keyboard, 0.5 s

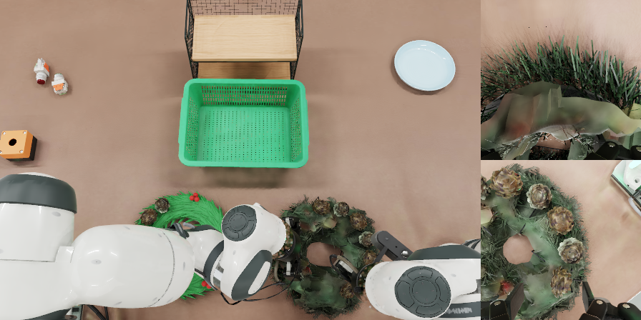R 241 914 49, 1 100 7, 75 4 -66, 70. L 140 1014 133, 43 90 -1, 3 0 100, 89. Camera 1051, -2 93 36, 100 2 0

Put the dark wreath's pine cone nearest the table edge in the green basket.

R> a1 f22 x1 L> x1
